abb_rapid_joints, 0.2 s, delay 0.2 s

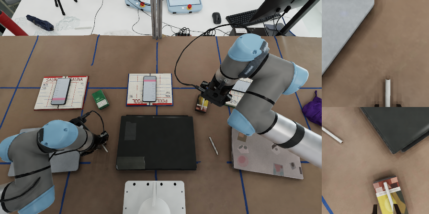R joints 43 -63 102 -95 120 -90, 478 -254 113, -4 -2 -100, 57 82 -4, 26. L joints -21 -101 -111 -102 -105 -117, 282 263 16, -1 0 -100, 65 -76 0, 26. Camera 226 -17 691, 35 -1 -94, -1 -100 1
T_ROB_R: MoveAbsJ [43.0,-62.6,101.6,-95.3,119.9,-89.6], vmax, fine, tool0;
T_ROB_R: g_MoveTo 25.9;
T_ROB_L: MoveAbsJ [-20.9,-100.9,-110.7,-102.2,-104.5,-116.7], vmax, fine, tool0;
T_ROB_L: g_MoveTo 26.1;

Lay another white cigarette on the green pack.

T_ROB_R: g_MoveTo 26.0;
T_ROB_L: g_MoveTo 0.2;
